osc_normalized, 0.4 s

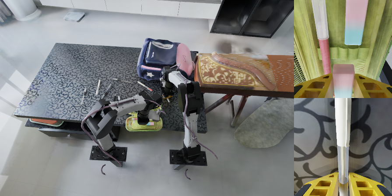R 400 -117 14, -2 0 -100, 31 -95 -1, 10. L 193 45 62, 1 12 -99, -100 -8 -2, 19. Camera -175 -9 936, 52 3 -86, 5 -100 -1

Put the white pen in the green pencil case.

[0.000, 0.000, 0.000, 0.000, 0.000, -0.011, 1.00, -0.001, 0.003, -0.046, 0.008, 0.004, 0.000, 1.00]
